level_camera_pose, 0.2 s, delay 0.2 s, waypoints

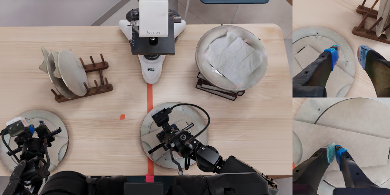R 50 947 208, -21 92 32, 84 1 54, 0. L -347 845 218, -26 58 77, 90 -15 41, 27. Camera 998, -1 94 34, 100 1 0
R513737302479592532584501554000 L413711305474558577590485541027

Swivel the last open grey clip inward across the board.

R500737306475593528575501566000 L413712304475558577590485541025
